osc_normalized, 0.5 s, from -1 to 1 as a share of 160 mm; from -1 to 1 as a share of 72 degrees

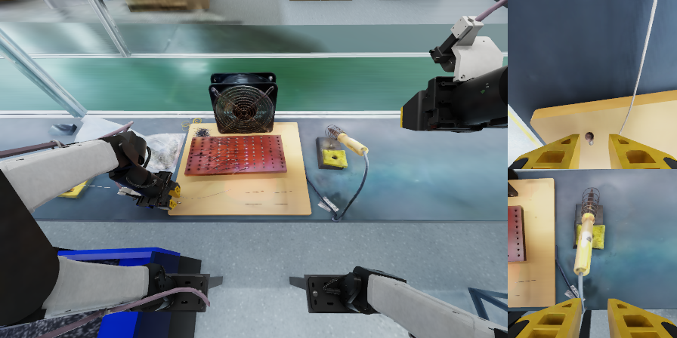R 281 -278 314, 51 -1 -86, -2 -100 0, 17. L 235 253 28, -2 -24 -97, 98 -17 2, 18. Camera 45 4 550, 50 1 -87, 1 -100 -1

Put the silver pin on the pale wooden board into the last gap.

[0.000, 0.000, 0.000, 0.000, 0.000, 0.000, 0.62, 0.004, 0.001, 0.000, 0.001, -0.003, 0.007, 0.61]
